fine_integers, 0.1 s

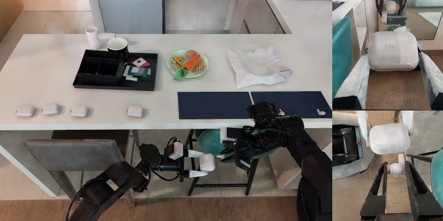R 347 -175 83, 6 59 -80, 99 -11 0, 23. L 347 -117 34, -1 -100 6, -100 1 3, 60. Camera 1 2 749, 62 1 -79, 4 -100 1
34680,-17481,8304,-19663,-17633,-6453,2335,34653,-11733,3373,11718,-11518,12107,5956

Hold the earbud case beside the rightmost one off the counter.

34196,-17038,8484,-19542,-17896,-6486,0,34182,-12586,3292,11453,-11659,11980,1924
